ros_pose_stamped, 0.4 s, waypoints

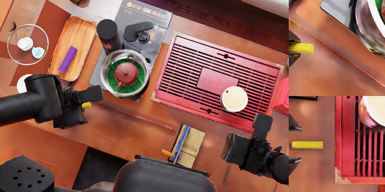R 221 -288 87, 10 -2 -99, -11 -99 1, 45. L 252 300 50, 6 -12 -99, -90 -44 0, 17. Camera 156 37 1252, 15 3 -99, 21 -98 0
right_pose: {position: {x: 0.2213, y: -0.2881, z: 0.0873}, orientation: {x: 0.997, y: -0.053, z: 0.053, w: 0.006}}
right_gripper: {position: 0.0447}
left_pose: {position: {x: 0.2517, y: 0.2998, z: 0.0504}, orientation: {x: 0.846, y: -0.529, z: 0.060, w: 0.035}}
left_gripper: {position: 0.0175}

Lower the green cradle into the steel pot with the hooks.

right_pose: {position: {x: 0.2212, y: -0.2880, z: 0.0872}, orientation: {x: 0.997, y: -0.053, z: 0.053, w: 0.006}}
right_gripper: {position: 0.0446}
left_pose: {position: {x: 0.2467, y: 0.3005, z: 0.0310}, orientation: {x: 0.846, y: -0.530, z: 0.049, w: 0.026}}
left_gripper: {position: 0.0000}
